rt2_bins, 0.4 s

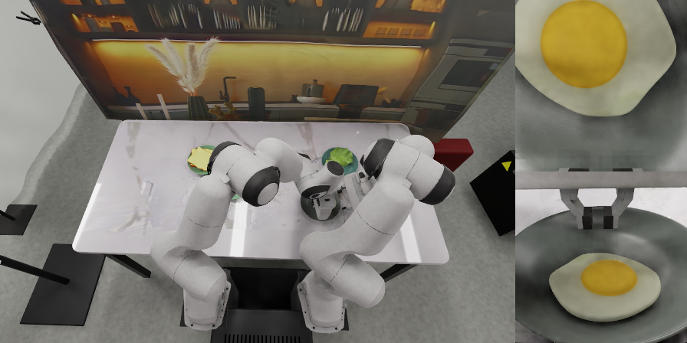R 376 -353 24, -11 77 -63, 99 13 -1, 78. L 354 -223 34, -3 13 -99, -99 -14 1, 12. Camera -199 -8 1183, 53 3 -85, 2 -100 -2

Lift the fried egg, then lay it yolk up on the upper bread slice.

0 127 131 127 129 128 127 0 128 128 123 128 128 128 218
